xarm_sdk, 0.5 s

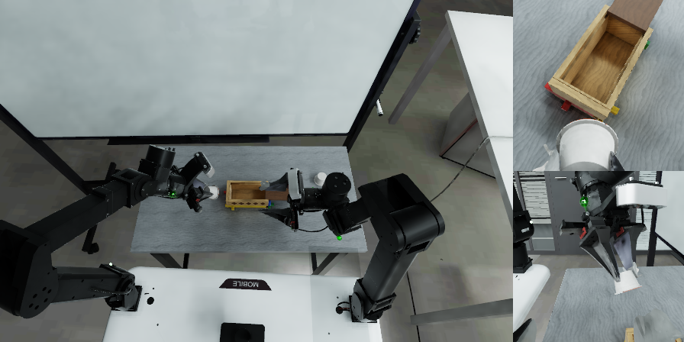R 236 -39 136, -5 100 -1, 100 5 -2, 59. L 277 122 88, 30 -60 -74, -82 -56 12, 30. Camera -86 -24 817, 51 1 -86, 4 -100 1
right.set_servo_cartesian([235.5, -39.1, 135.6, -113.6, -89.0, 26.2])
right.set_gripper_position(587)
left.set_servo_cartesian([276.6, 122.3, 88.2, 170.6, -41.3, -49.2])
left.set_gripper_position(295)

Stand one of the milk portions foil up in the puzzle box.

right.set_servo_cartesian([235.4, -39.2, 135.4, -113.5, -88.9, 26.2])
right.set_gripper_position(596)
left.set_servo_cartesian([261.8, 88.7, 110.0, 160.4, -62.9, -47.5])
left.set_gripper_position(254)
